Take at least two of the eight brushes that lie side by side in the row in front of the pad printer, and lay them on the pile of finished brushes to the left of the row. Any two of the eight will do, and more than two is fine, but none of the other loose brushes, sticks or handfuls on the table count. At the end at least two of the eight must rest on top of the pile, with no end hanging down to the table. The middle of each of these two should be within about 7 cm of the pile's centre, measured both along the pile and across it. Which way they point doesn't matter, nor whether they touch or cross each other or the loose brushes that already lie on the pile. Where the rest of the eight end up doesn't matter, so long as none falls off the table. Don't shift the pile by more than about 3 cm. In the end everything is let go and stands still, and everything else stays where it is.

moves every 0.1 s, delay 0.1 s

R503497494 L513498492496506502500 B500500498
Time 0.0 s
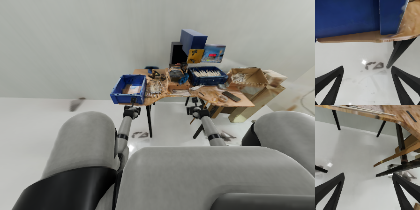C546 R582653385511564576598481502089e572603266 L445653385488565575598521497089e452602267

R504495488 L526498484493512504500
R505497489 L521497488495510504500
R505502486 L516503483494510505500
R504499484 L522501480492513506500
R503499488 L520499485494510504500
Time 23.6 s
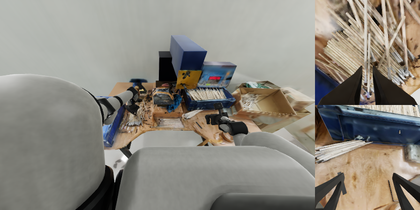C546 R601633349511564576598481502089e584603230 L449654370501600499586499450020e446561301

L501501502
L501501501
hold
L500490500500501500524
L499479500500501500524
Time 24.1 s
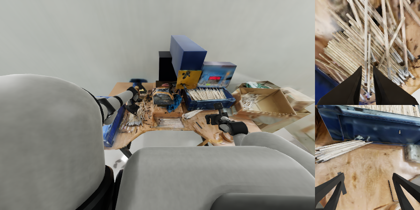C546 R601633349511564576598481502089e584603230 L450653371502600500586499449030e444559300

L500462492500504501540
L498449487501507502540
L494466492501505502536
L490489498500500502518
L494502497499499501506
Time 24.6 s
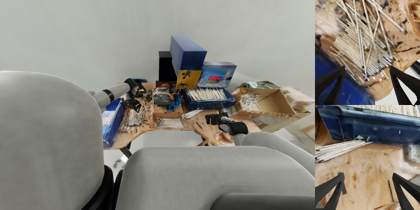C546 R601633349511564576598481502089e584603230 L451637368502600502582500443088e436553297

L497503496
L499503497
L497503497
L499502497
L499501498
L498500499
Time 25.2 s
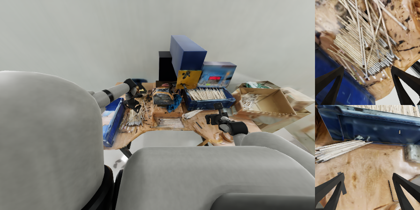C546 R601633349511564576598481502089e584603230 L451638367501600501582499443088e435553297

L499500499
hold
hold
hold
hold
hold
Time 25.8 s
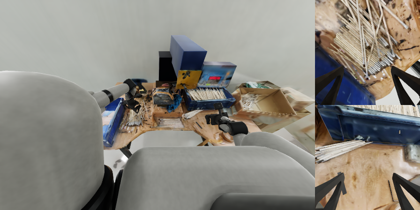C546 R601633349511564576598481502089e584603230 L450638367501600501583499444088e435553297

hold
hold
hold
hold
hold
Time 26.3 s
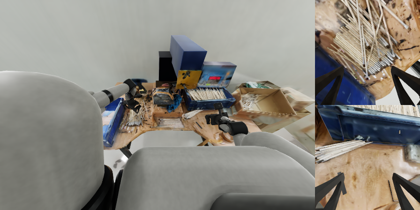C546 R601633349511564576598481502089e584603230 L450638367501600501583499444088e435553297

hold
hold
hold
hold
hold
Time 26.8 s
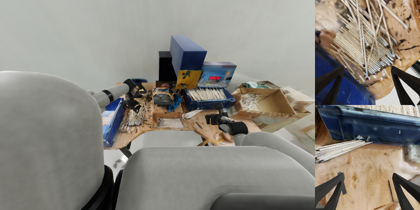C546 R601633349511564576598481502089e584603230 L450638367501600500583499444088e435553297

done
